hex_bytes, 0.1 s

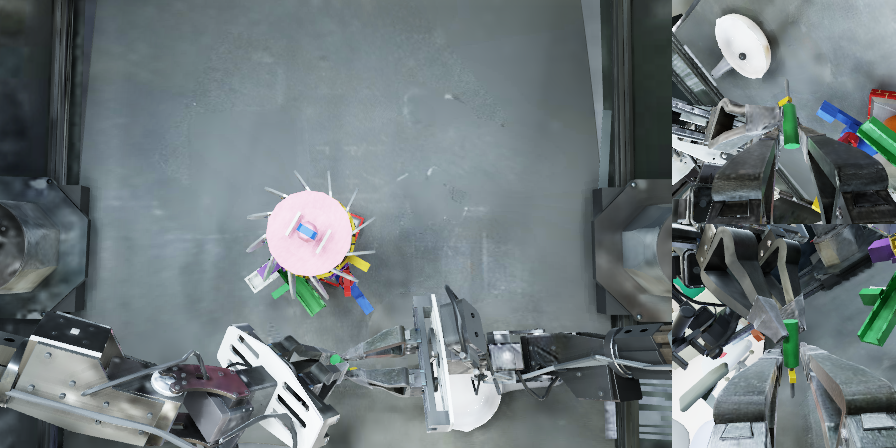R 17 559 -133, -100 4 -6, -2 53 85, 13. L -3 542 -128, 61 79 -6, -68 56 47, 11. Camera 721, 0 100 6, 100 0 0

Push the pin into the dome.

7F880C8008057EF801906800800800800800800FFF
